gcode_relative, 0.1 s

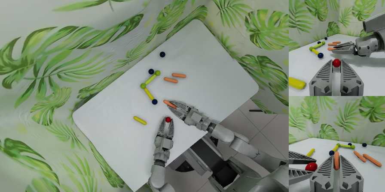R 440 -34 60, 90 26 -36, 27 -96 0, 22. L 383 38 59, 46 -74 -48, -85 -53 0, 33. Camera 520 95 1160, 5 -5 -100, -68 -74 0

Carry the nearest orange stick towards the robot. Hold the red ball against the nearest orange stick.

T1 G91 G1 X-1.1 Y-1.5 Z0.2 A-0.1 B-0.1 C1.5 S11.5
T2 G91 G1 X0.2 Y0.8 Z-3.6 A0.0 B0.0 C0.0 S23.0
